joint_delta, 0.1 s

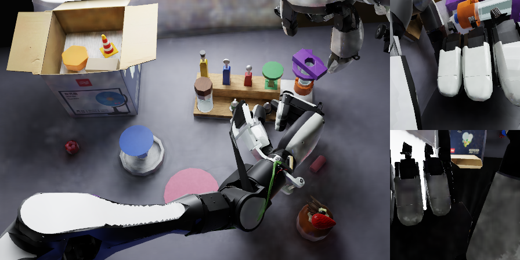R joints 4 -69 88 -149 38 73, 548 -143 208, -29 38 -88, -79 -62 -1, 71, tips 37 120 70, 41 24 77, 22 73 5, 37 71 -9, 48 71 -25. L joints 36 -115 96 146 34 4, 547 -87 26, 58 22 -78, 39 -92 3, 13, tips 45 -89 67, 44 -50 71, 22 -72 11, 34 -72 -3, 47 -70 -18. Camera 136 -7 712, 47 7 -88, 1 -100 -8

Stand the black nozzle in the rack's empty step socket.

R500500500500500500505t500499500i500501500l500500500 L500500500499500502487t500500500r500500500
